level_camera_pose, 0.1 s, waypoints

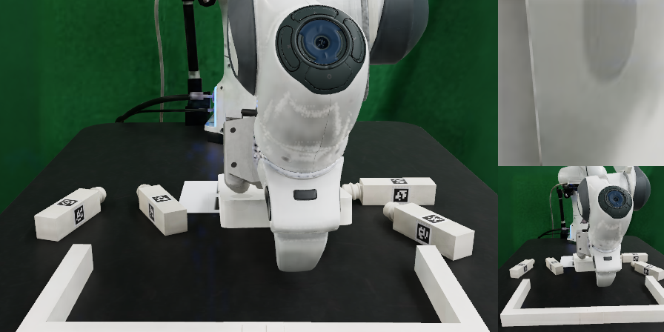R 42 256 654, -4 71 70, -5 -70 71, 79. Camera 315, 0 31 95, 100 0 0
R510564414496571570495430571079

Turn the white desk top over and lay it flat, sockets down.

R510566411495575566495434575079
